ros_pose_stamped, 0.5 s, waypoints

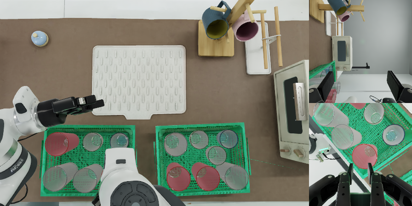R 290 102 253, -12 28 -95, 70 -65 -29, 31. L 522 129 302, 24 -97 0, 0 0 100, 88. Camera 453 -16 879, 11 -2 -99, -1 -100 2
right_pose: {position: {x: 0.2903, y: 0.1025, z: 0.2529}, orientation: {x: -0.909, y: -0.385, z: 0.002, w: 0.157}}
right_gripper: {position: 0.0311}
left_pose: {position: {x: 0.5223, y: 0.1287, z: 0.3017}, orientation: {x: 0.700, y: 0.086, z: 0.087, w: 0.703}}
left_gripper: {position: 0.0876}

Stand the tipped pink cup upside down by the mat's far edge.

right_pose: {position: {x: 0.2421, y: 0.1408, z: 0.1712}, orientation: {x: -0.888, y: -0.458, z: -0.016, w: -0.030}}
right_gripper: {position: 0.0314}
left_pose: {position: {x: 0.5222, y: 0.1287, z: 0.3018}, orientation: {x: 0.701, y: 0.085, z: 0.087, w: 0.703}}
